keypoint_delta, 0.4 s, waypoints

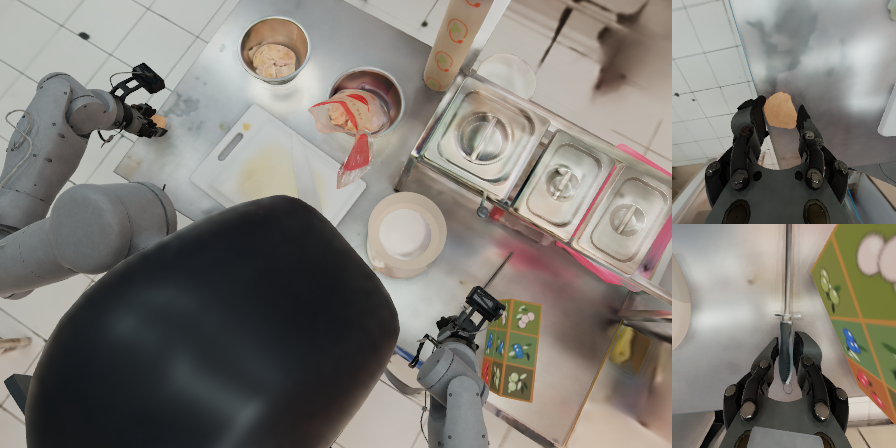R 273 960 -29, 31 87 38, 77 0 -64, 19. L -441 958 440, 22 94 25, 75 0 -66, 39. Camera 974, 0 98 20, 100 0 0

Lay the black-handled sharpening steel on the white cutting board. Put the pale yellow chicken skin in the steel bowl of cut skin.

R500476501516500489486500514 L499476500471501527529500476
